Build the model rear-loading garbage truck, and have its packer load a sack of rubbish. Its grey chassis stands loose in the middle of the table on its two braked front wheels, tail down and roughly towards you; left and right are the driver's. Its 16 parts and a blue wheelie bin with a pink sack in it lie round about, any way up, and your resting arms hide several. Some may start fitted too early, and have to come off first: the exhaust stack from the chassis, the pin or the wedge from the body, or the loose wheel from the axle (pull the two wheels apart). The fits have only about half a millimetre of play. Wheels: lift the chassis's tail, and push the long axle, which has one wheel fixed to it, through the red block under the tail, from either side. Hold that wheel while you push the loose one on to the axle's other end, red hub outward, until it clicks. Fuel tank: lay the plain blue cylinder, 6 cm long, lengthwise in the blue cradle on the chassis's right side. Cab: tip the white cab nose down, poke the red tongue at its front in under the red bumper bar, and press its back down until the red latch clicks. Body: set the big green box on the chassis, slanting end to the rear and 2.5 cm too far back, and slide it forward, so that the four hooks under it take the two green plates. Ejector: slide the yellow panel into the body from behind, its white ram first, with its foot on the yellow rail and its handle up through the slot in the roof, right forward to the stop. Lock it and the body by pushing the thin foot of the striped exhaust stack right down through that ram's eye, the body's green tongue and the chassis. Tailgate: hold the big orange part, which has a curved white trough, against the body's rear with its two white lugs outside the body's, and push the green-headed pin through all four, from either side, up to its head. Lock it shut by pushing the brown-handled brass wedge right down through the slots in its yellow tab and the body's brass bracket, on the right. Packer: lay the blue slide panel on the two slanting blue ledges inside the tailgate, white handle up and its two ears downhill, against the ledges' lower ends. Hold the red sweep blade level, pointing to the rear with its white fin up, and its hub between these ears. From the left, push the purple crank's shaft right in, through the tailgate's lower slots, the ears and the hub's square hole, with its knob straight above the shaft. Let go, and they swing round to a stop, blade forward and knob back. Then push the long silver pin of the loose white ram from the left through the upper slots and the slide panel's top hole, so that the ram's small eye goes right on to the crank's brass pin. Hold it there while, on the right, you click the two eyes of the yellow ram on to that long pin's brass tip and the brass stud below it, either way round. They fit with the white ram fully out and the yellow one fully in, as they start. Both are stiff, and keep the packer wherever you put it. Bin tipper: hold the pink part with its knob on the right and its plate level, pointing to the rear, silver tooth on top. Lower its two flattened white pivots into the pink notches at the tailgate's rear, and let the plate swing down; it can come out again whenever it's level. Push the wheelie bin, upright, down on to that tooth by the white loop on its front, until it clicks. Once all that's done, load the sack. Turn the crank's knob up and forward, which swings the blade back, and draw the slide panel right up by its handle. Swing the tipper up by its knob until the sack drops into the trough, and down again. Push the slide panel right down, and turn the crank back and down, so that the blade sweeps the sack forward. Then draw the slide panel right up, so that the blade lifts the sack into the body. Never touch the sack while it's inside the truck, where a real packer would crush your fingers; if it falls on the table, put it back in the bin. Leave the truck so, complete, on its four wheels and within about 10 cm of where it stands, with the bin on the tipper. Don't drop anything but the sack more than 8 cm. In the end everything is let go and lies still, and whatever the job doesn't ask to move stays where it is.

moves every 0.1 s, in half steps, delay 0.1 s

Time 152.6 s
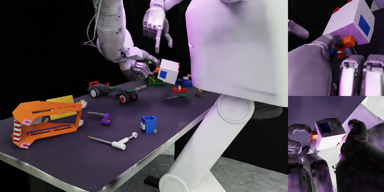C516 R515527520514599506558487581089e578437569 L510546507596516521478593529012e478472416

R506498484505488507500e493476479
R507498486507486506500
R510496478508480508500
R510496474509478509500
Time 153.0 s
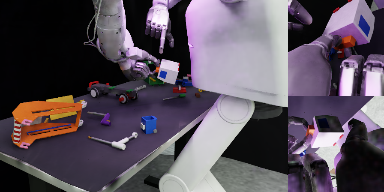C516 R517527516507599513548485587089e577433565 L510546507596516521478593529012e478472416

R504498485507488506500
R506498484507488506500e494476472
R509496476508482508500e494468466
R510496474509478509500
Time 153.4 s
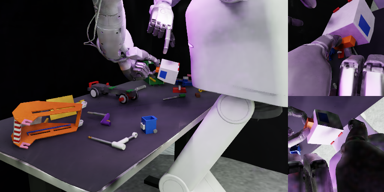C516 R519526511500598519538483591089e576429561 L510546507596516521478593529012e478472416

R505498487505488507500
R506498484505488507500
R509498476508482508500e495478469
R510496474510478509500e494476466
